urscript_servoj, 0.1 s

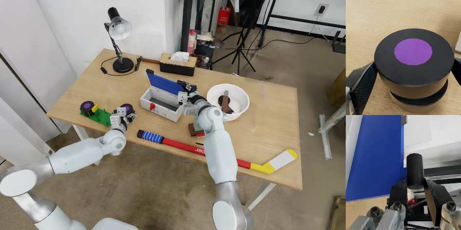R joints -102 -69 78 58 65 7 -26, 767 -24 225, 79 57 -23, 33 -7 94, 20. L joints 87 55 -67 -104 -158 1 -54, 652 268 49, 86 27 -42, 30 -95 0, 76. Camera 30 -184 952, 58 17 -79, 28 -96 0
servoj([-1.7829, -1.2100, 1.3654, 1.0080, 1.1281, 0.1229, -0.4480]) # right
rq_move(202) # right
servoj([1.5182, 0.9564, -1.1753, -1.8086, -2.7646, 0.0246, -0.9456]) # left
rq_move(60) # left

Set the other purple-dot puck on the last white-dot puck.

rq_move(255) # right
servoj([1.5455, 0.9556, -1.2055, -1.8080, -2.7502, 0.0188, -0.9739]) # left
rq_move(165) # left
